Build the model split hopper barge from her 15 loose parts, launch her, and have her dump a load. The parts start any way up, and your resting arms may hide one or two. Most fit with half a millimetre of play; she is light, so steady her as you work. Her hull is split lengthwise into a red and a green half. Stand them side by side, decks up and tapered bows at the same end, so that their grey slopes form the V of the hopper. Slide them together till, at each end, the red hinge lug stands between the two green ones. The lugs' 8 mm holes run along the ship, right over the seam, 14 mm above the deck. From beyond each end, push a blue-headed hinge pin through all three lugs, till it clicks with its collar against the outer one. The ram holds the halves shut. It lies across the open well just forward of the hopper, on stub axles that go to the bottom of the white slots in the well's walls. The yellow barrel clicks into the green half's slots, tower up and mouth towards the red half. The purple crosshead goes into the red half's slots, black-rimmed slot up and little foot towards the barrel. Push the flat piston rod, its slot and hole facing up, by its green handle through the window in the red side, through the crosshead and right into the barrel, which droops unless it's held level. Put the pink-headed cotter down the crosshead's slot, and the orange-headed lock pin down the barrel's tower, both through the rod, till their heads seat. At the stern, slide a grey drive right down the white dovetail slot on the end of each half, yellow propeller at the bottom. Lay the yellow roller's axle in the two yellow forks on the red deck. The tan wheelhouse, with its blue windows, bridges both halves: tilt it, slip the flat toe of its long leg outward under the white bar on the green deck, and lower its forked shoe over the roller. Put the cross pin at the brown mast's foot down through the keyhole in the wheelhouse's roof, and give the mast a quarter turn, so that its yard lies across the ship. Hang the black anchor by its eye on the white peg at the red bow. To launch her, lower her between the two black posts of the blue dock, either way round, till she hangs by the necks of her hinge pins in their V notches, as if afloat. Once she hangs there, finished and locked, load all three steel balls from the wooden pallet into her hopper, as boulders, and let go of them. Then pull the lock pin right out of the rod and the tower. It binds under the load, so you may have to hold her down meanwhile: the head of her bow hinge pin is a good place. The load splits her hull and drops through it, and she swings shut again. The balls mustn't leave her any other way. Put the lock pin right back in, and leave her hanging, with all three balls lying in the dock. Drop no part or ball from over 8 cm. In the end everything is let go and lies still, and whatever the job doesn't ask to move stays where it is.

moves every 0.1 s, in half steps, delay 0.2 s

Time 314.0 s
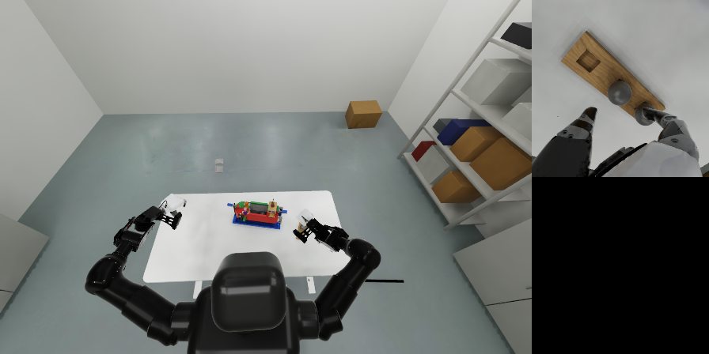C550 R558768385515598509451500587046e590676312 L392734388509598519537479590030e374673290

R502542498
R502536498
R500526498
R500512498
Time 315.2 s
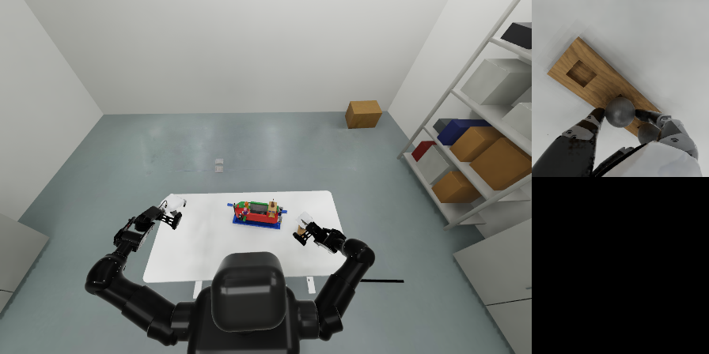C550 R559776385515599509450500587030e588680314 L392734388509598519537479590030e374673290

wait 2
R500488500
R500476500
R496446504
R492422508504498504490
R481390513508492506490
R477372513508490508490
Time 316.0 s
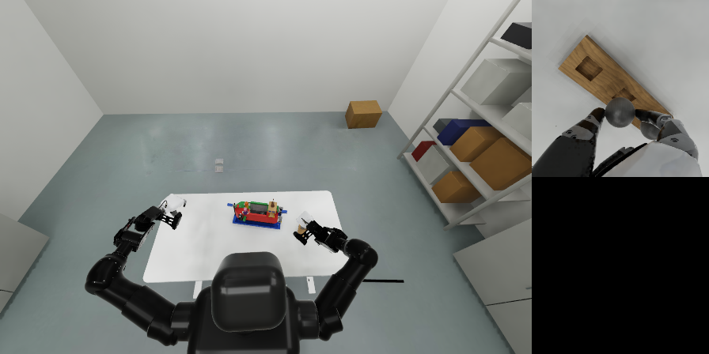C550 R559771384515599508450501587030e590677312 L392734388509598519537479590030e374673290

R471358516511486509490
R471356516511484509490
R467358514512482507490
R465358516512480507490
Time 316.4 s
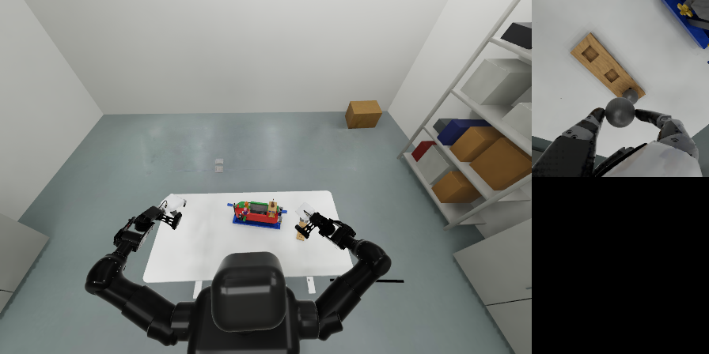C550 R553748385509599512443495582030e593667305 L392734388509598519537479590030e374673290

R447370519512476505490e495476490
R430380524512476503490e482478507
R404420522508474498490
R382444527510472495490
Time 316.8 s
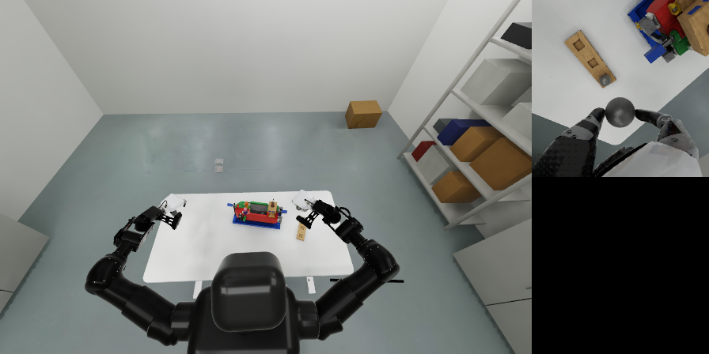C550 R544722387502598519431488572030e592660301 L392734388509598519537479590030e374673290

R364478528508470492490
R362502528507470490490
R368536522507468488490
R375562518505468486490
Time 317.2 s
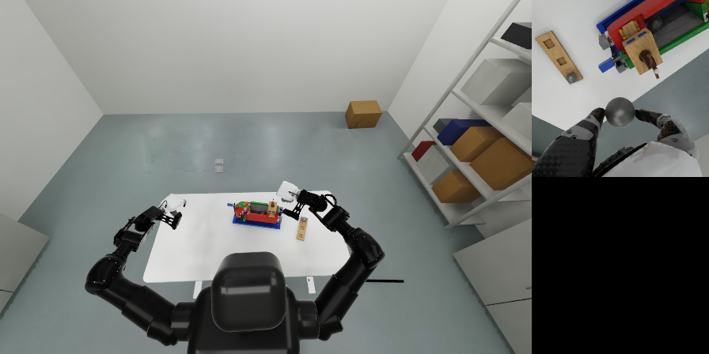C550 R523713393501597525419486557030e582658310 L392734388509598519537479590030e374673290

R399594514503472484490
R417614511503474484490
R438626506503476486490e441572543
R446626505503478488490e444580537
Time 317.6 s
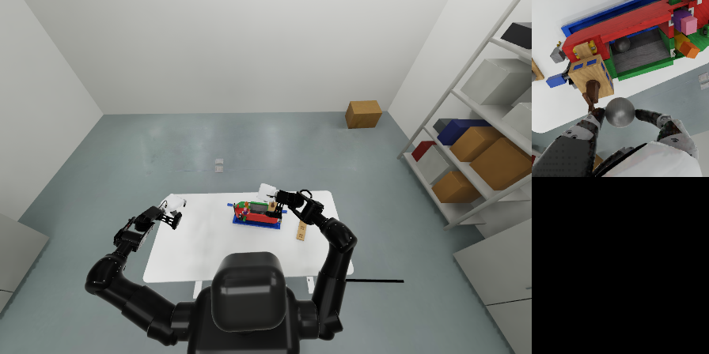C550 R502726398505595530408493539030e566663322 L392734388509598519537479590030e374673290

R464614502498488492490
R478596501498492496490
R488564501
R496544500
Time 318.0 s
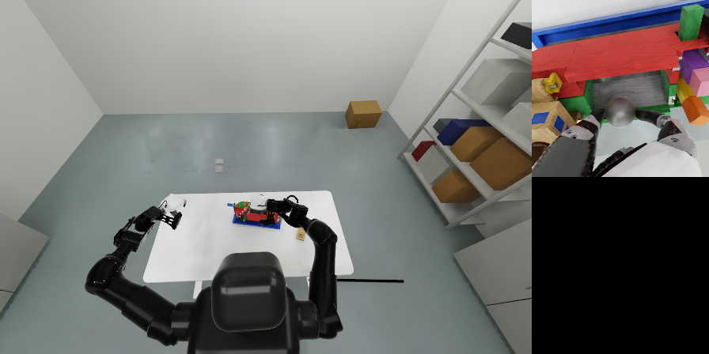C550 R493748400509594533404499528030e556676328 L392734388509598519537479590030e374673290

R496518500
R496506500
hold
hold
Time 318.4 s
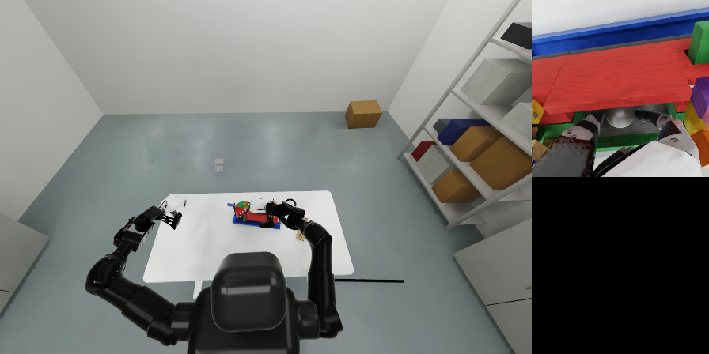C550 R493756400509594533404500527030e554681329 L392734388509598519537479590030e374673290

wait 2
R500498500500500500526
R500498500500500500526
R500498500500500500521
R500500500500500500505
hold
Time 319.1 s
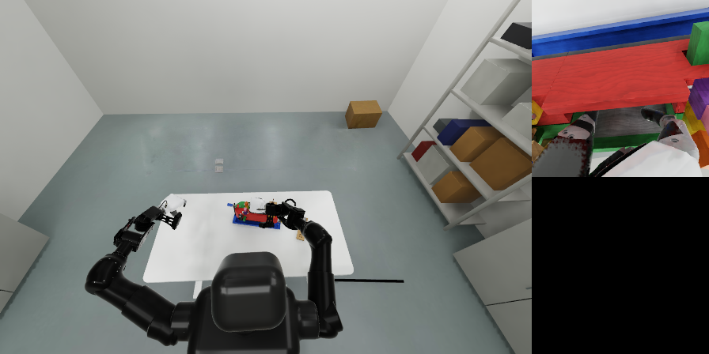C550 R493756400509594533404500527044e553682329 L392734388509598519537479590030e374673290

hold
hold
R500486498
R498474496
